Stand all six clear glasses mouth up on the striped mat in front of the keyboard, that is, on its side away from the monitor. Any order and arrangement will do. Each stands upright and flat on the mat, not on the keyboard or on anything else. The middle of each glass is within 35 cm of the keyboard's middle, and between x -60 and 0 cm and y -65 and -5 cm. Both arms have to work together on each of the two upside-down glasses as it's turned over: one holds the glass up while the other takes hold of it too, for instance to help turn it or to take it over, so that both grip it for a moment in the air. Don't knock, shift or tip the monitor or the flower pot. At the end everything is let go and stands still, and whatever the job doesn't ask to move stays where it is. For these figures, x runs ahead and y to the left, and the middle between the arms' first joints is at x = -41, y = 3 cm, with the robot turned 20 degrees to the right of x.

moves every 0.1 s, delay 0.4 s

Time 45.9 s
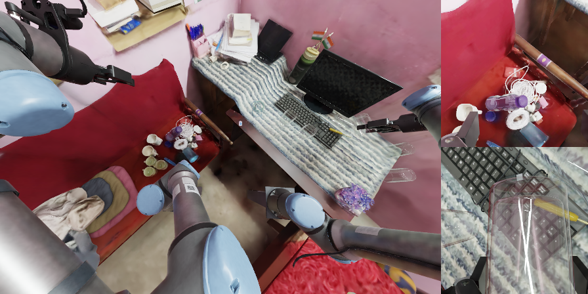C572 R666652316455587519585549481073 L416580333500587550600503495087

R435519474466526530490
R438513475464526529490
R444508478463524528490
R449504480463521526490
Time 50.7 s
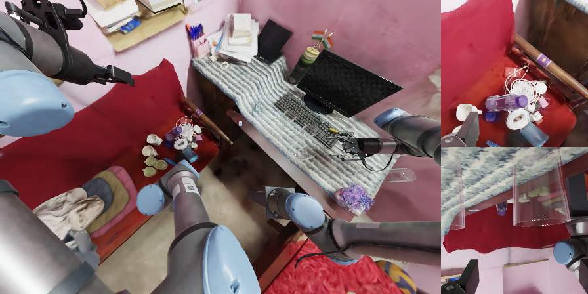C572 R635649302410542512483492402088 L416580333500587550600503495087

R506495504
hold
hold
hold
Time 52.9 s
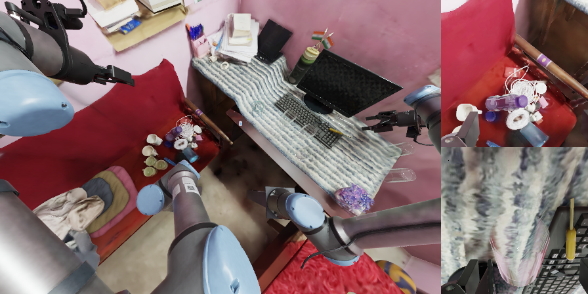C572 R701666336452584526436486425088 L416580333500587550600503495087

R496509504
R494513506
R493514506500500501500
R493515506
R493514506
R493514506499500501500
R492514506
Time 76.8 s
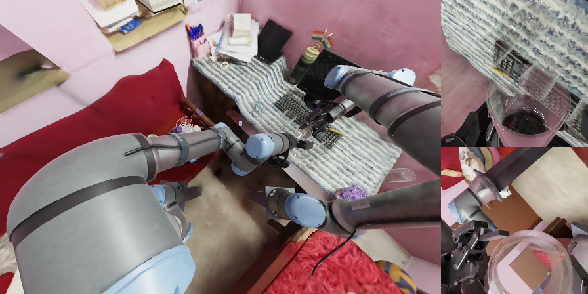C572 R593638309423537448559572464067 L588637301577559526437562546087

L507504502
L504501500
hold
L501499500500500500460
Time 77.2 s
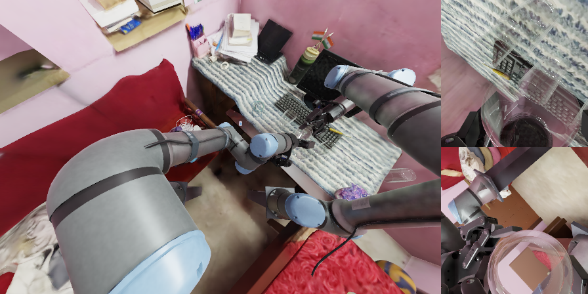C572 R593638309423537448559572464067 L591640303576559526437562546087

L500499500500500500460
L500499500500500500460
L500499500500500500460
L500499500500500500460
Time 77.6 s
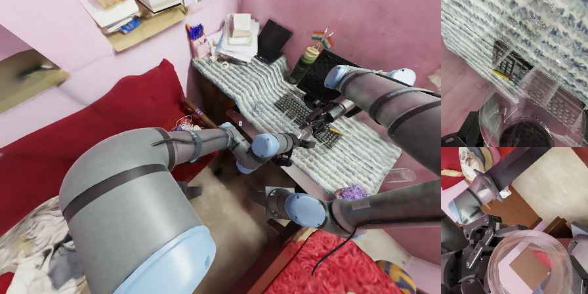C572 R593638309423537448559572464067 L592640303577559526437562546087

L500499500500500500460
hold
hold
hold
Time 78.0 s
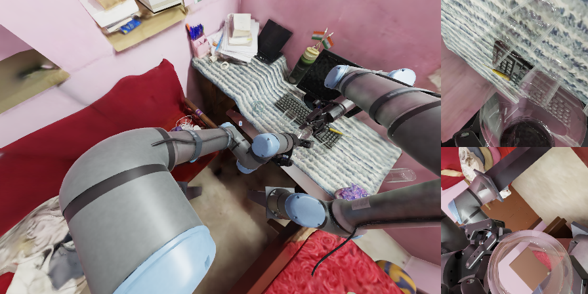C572 R593638309423537448559572464067 L592640303576559526437562546073

hold
R500500500500500500520
R500500500500500500520
R504498502500500500520
R508496505500500500515
R512495508
R513495509
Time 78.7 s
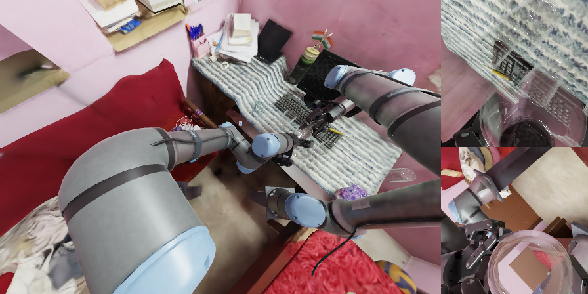C572 R593638309423537448559572464072 L592640303576559526436562546073

R513495509
R513495509
R513496508
R513496508
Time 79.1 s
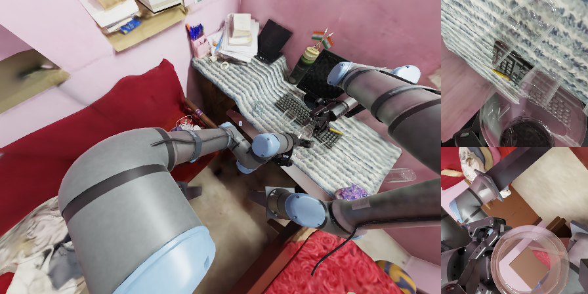C572 R596636312423537448559572464087 L592640303576559526436562546073

R517489500 L500493500497498499490
R522483493 L500486500494496498490
R530475485 L500478500489491496490
R533471483 L500475500486489495490
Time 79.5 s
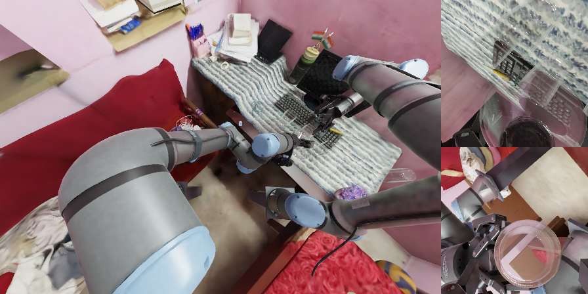C572 R600634314423537448559572464087 L592640303576559526437562546073

R531472483 L500476500483487495490
R527476486 L500479499483487495490
R516486492 L500489500489492497490
R507494497 L500496500496496498490
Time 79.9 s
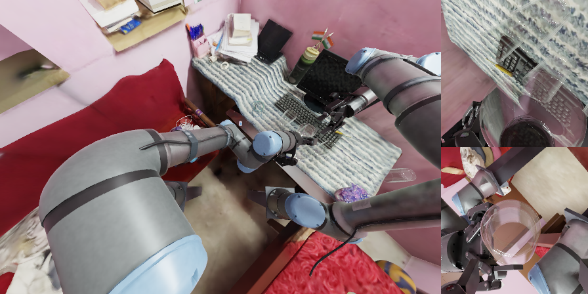C572 R611625309423537448559572463087 L592632303577559526436571529073

hold
hold
L499504499
L499504499
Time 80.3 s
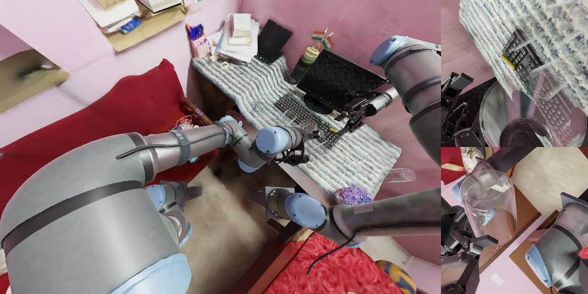C572 R617621306423537448559572463087 L592628303577559526436576515073

L500503499
hold
hold
hold
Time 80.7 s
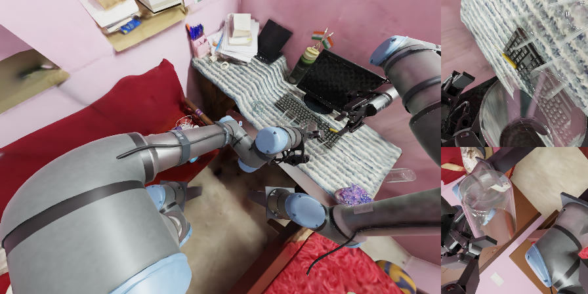C572 R617621307423537448559572464087 L592628303577559526437576515073

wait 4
R503502500501500500500
R510507501505501500500
R522516503511502499500
R535525504516504499500
R547532503520504498500
R558537501524505496500
R568540499527504493500
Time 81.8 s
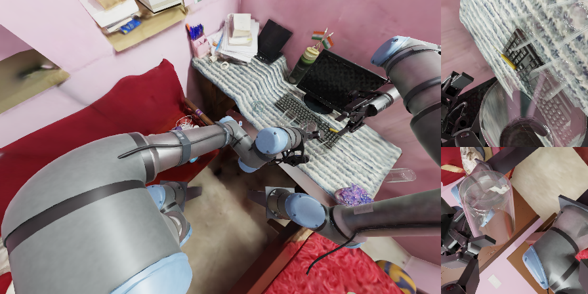C572 R622624307422542453559575469087 L592628303577559526437576515073

R577542495529504491500
R585542490530503488500
R592540482530503485500
R596537475529502482500
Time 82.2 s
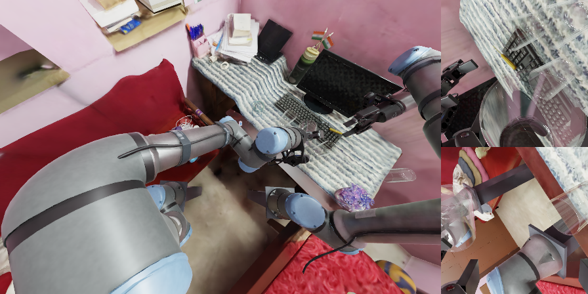C572 R640635308423556470562578487087 L592628303577559526437576515073

R598533467526501480500
R597528459524501478500
R594523451520500477500
R588519446517500477500
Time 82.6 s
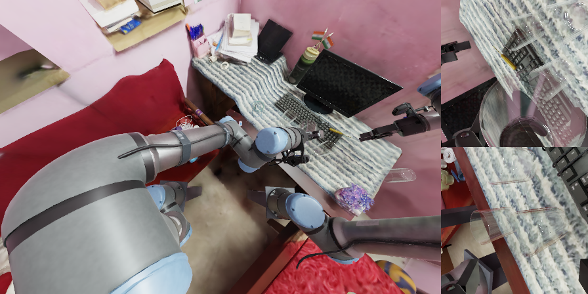C572 R673649303435576499575565513087 L592628303577559526437576515073

R580515443513500477500
R570510443511500478500
R558507446508499481500
R545505454505499484500
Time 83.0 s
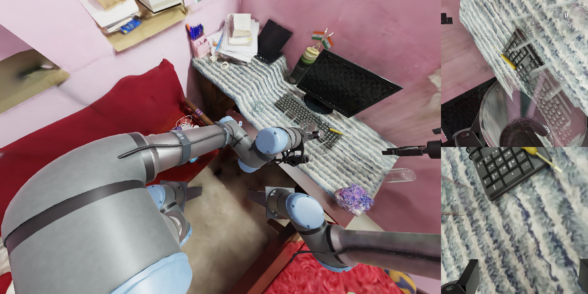C572 R711658284463590524591530528087 L592628303577559526437576515073

R533504464503500488500
R520502477501500493500
R508503489
R502503497
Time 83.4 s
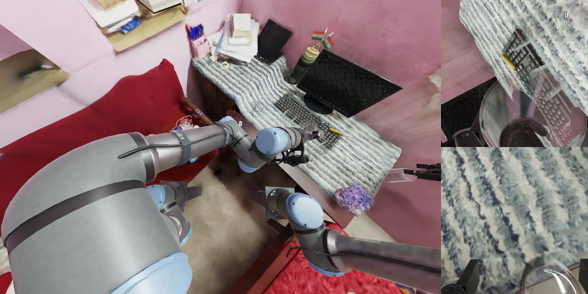C572 R730659267483593533595507531087 L592628303577559526437576515073

R500502499
R500502499
R500502499
R500502499
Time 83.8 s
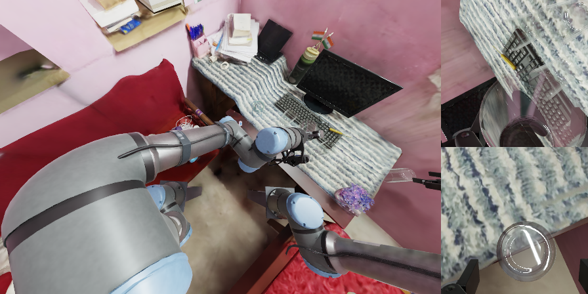C572 R735660262489593534595500531087 L592628303577559526437576515073

R500502499
R500502499
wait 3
L501504501497500501490
L504516505488498501490
L507533511476495502490
